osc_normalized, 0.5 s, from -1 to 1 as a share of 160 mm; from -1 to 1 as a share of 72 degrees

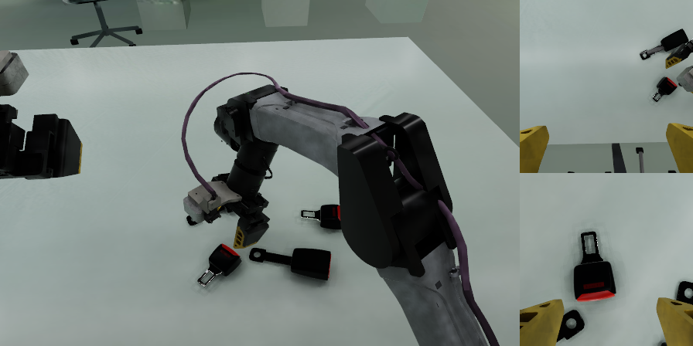R 351 70 78, -30 40 -86, 76 65 3, 75. L 273 275 325, 48 -1 -88, 0 -100 1, 94. Camera -5 32 575, 70 -5 -71, -8 -100 0

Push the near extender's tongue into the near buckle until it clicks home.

[-0.007, 0.022, -0.033, 0.002, 0.004, 0.016, -0.57, 0.000, 0.000, 0.000, 0.000, 0.000, 0.000, -1.00]
